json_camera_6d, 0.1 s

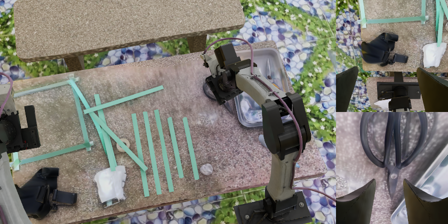R 193 -46 1305, -14 16 98, 86 -48 20, 41. L -377 75 947, -11 -7 99, 98 -17 10, 87. Camera 1212, 0 -40 -92
{"right": {"position": [0.193, -0.046, 1.305], "rotation": [-0.500, -0.863, 0.071, 0.855, -0.479, 0.197], "gripper": 0.041}, "left": {"position": [-0.377, 0.075, 0.947], "rotation": [-0.160, -0.983, -0.085, 0.981, -0.168, 0.096], "gripper": 0.087}}

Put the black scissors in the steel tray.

{"right": {"position": [0.195, -0.037, 1.320], "rotation": [-0.503, -0.858, 0.105, 0.855, -0.477, 0.204], "gripper": 0.041}, "left": {"position": [-0.377, 0.075, 0.947], "rotation": [-0.160, -0.983, -0.086, 0.981, -0.168, 0.096], "gripper": 0.087}}
